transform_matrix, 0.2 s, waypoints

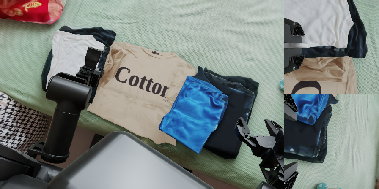R 369 -353 162, 78 17 -61, 25 -97 4, 82. L 388 327 56, 51 20 -84, 4 -98 -20, 9. Camera 158 23 935, 21 7 -98, 32 -95 0
right matrix: 0.580 0.249 0.776 0.369 0.183 -0.968 0.174 -0.353 0.794 0.041 -0.606 0.162; gripper: 0.082
left matrix: 0.862 0.044 0.506 0.388 -0.065 -0.978 0.196 0.327 0.503 -0.202 -0.840 0.056; gripper: 0.009

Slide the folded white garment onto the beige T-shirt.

left matrix: 0.865 0.043 0.500 0.385 -0.065 -0.978 0.196 0.329 0.497 -0.202 -0.844 0.055; gripper: 0.000
